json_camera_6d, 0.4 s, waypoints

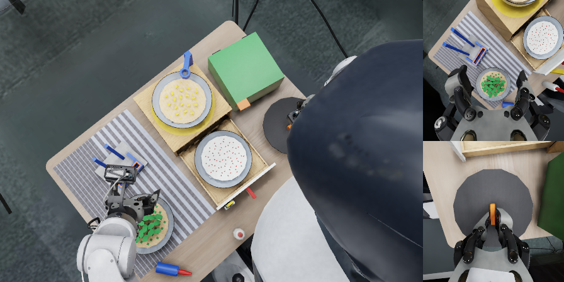R 263 -55 1112, -45 44 77, -53 -83 16, 10. L -192 129 926, 5 -40 92, 100 7 -2, 97. Camera 1134, 0 -20 -98
{"right": {"position": [0.263, -0.055, 1.112], "rotation": [-0.713, 0.341, -0.612, -0.534, -0.830, 0.160], "gripper": 0.010}, "left": {"position": [-0.192, 0.129, 0.926], "rotation": [0.061, -0.915, -0.399, 0.997, 0.074, -0.017], "gripper": 0.097}}

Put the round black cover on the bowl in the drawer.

{"right": {"position": [0.263, -0.058, 1.084], "rotation": [-0.714, 0.340, -0.612, -0.535, -0.829, 0.164], "gripper": 0.000}, "left": {"position": [-0.166, 0.135, 0.929], "rotation": [0.138, -0.906, -0.401, 0.985, 0.166, -0.036], "gripper": 0.056}}
